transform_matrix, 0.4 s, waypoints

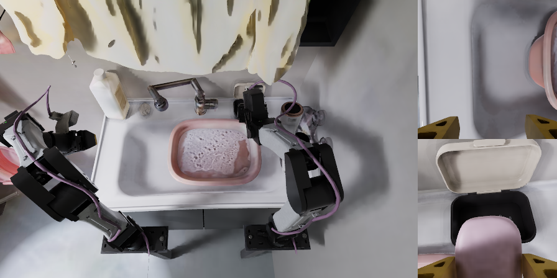R 437 -172 122, 77 -9 -64, -7 -100 6, 43. L 284 381 152, 39 -44 -81, 1 -88 48, 46. Camera -106 3 907, 47 -2 -88, -2 -100 1
right matrix: 0.639 -0.069 0.766 0.437 0.002 -0.996 -0.091 -0.172 0.769 0.060 -0.637 0.122; gripper: 0.043
left matrix: 0.920 0.007 0.392 0.284 0.193 -0.878 -0.438 0.381 0.341 0.479 -0.809 0.152; gripper: 0.046

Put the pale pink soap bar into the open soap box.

right matrix: 0.667 -0.047 0.744 0.435 0.008 -0.997 -0.071 -0.170 0.745 0.053 -0.665 0.101; gripper: 0.036
left matrix: 0.920 0.007 0.392 0.284 0.194 -0.878 -0.438 0.381 0.341 0.479 -0.809 0.152; gripper: 0.045
